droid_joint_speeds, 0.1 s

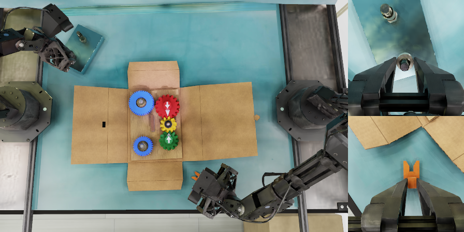R joints 47 21 22 -38 48 105, -225 -127 19, 26 39 -88, 85 -53 2, 11. L joints 52 -23 62 -5 30 10, 185 311 64, 25 -24 -94, -71 -71 -1, 24. Camera -160 -29 823, 18 0 -98, 0 -100 0

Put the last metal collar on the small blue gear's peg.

[0.00, 0.00, 0.00, 0.00, 0.00, 0.00, 1.00, 0.02, -0.18, -0.11, 0.02, 0.29, 0.00, 1.00]
